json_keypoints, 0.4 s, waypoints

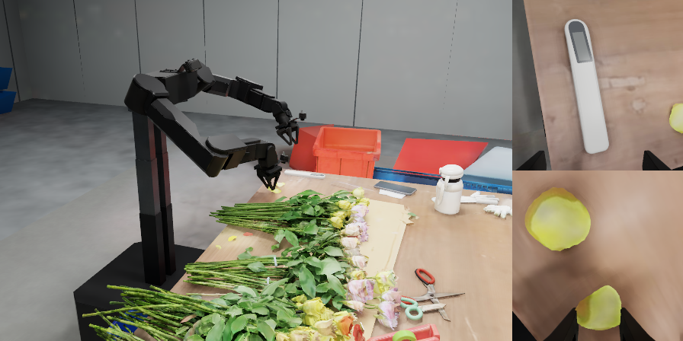R 412 20 46, 9 17 -98, 86 -51 -1, 26. L 418 323 147, 46 -24 -85, -18 -97 17, 59. Camera 973 -1739 788, -31 89 -34, 94 33 0
{"right": {"points": [401.5, 0.0, 163.9, 392.5, 31.4, 46.2, 431.9, 8.3, 45.9]}, "left": {"points": [362.7, 351.5, 249.2, 411.4, 284.8, 153.6, 425.5, 361.1, 140.1]}}

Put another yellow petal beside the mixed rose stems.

{"right": {"points": [402.4, 5.1, 133.5, 393.8, 34.4, 15.4, 431.6, 12.1, 15.3]}, "left": {"points": [362.7, 351.4, 249.2, 411.4, 284.4, 153.7, 425.7, 361.5, 140.0]}}
